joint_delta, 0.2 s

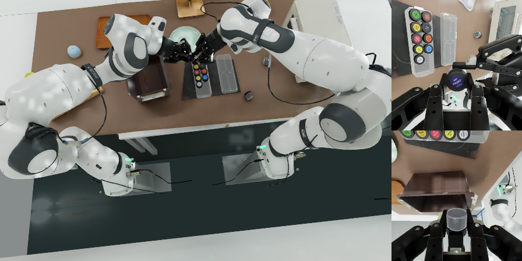R joints 23 -21 8 -139 56 127 85, 357 -35 242, -6 68 -73, -100 -8 0, 33. L joints -48 -21 0 -140 -52 144 -11, 355 -13 257, 6 -70 -71, 6 -70 71, 34. Camera -209 7 1086, 28 -2 -96, -10 -99 -1

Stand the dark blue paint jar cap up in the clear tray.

R500500500500500500500467 L500500500500500500500466
